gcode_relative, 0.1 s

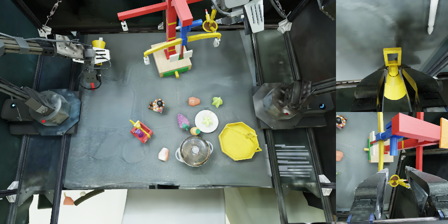R 136 -140 412, 29 56 -78, 83 26 50, 27. L 266 307 38, 47 2 -88, -2 100 2, 14. Camera -257 -3 828, 29 0 -96, -2 -100 0

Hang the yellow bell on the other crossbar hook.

T1 G91 G1 X0.0 Y0.0 Z0.0 A0.0 B0.0 C0.0 S27.8
T2 G91 G1 X-9.2 Y-6.3 Z8.2 A-3.8 B1.0 C1.8 S0.0
